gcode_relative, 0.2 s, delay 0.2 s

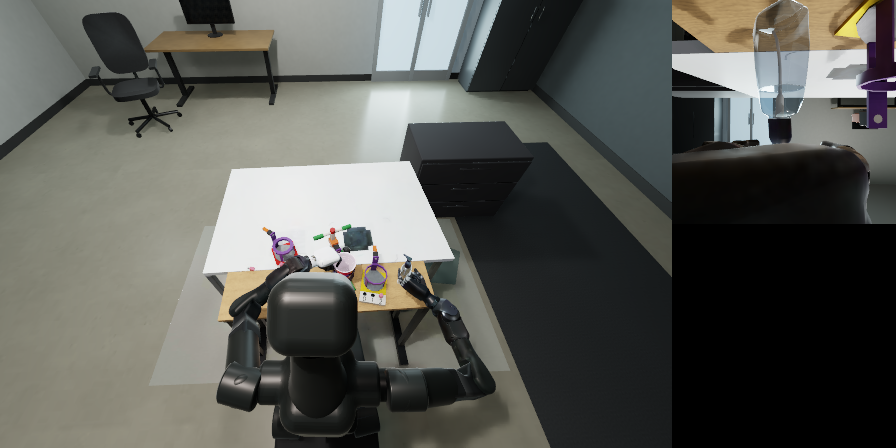R 464 -333 139, 94 1 -34, -1 100 -1, 58, tips -55 85 167, -60 158 180, -50 91 113, -69 94 108, -86 95 101. L 470 -24 149, 10 -18 -98, 50 -84 21, 5, tips -4 123 149, -3 155 158, 16 107 102, 27 112 103, 43 113 105. Camera -95 -35 1141, 63 1 -78, 2 -100 0

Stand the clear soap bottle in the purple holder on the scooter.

T1 G91 G1 X0.0 Y0.0 Z0.0 A0.0 B0.0 C0.0 S62.0
T2 G91 G1 X0.8 Y-1.2 Z26.8 A0.0 B0.0 C0.0 S1.8
